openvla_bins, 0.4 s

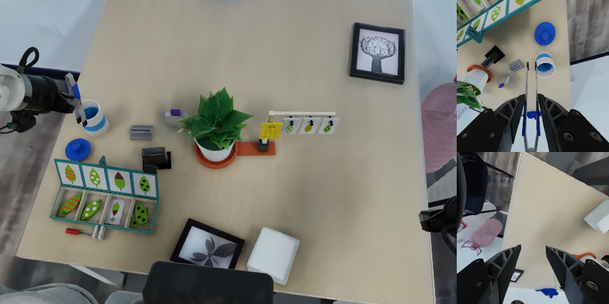R 409 120 799, -8 11 99, -98 19 -10, 43. L -356 -122 915, 29 -2 96, -87 -43 25, 22. Camera 988, 0 -43 -90

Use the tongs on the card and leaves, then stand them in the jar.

128 128 128 128 128 128 136 126 112 137 134 124 121 66
